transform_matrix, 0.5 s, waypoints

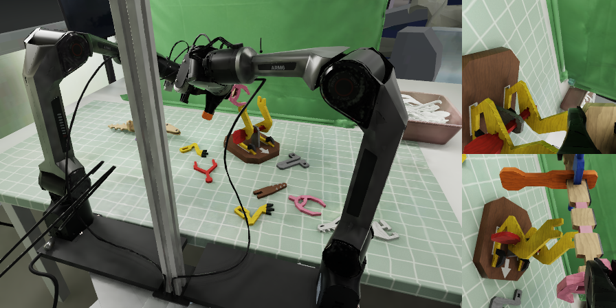R 288 17 273, 86 11 -49, 50 -22 84, 11. L 463 129 203, 66 -54 -52, 49 -21 84, 24. Camera -390 -207 531, 81 25 -54, 29 -96 0
right matrix: 0.016 0.503 0.864 0.288 0.969 -0.223 0.111 0.017 0.248 0.835 -0.491 0.273; gripper: 0.011
left matrix: 0.564 0.492 0.663 0.463 0.816 -0.213 -0.537 0.129 -0.123 0.844 -0.522 0.203; gripper: 0.024

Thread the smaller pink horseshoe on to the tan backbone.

right matrix: 0.019 0.498 0.867 0.292 0.967 -0.231 0.111 0.017 0.255 0.836 -0.486 0.274; gripper: 0.000
left matrix: 0.567 0.492 0.660 0.463 0.814 -0.217 -0.538 0.129 -0.122 0.843 -0.524 0.202; gripper: 0.000
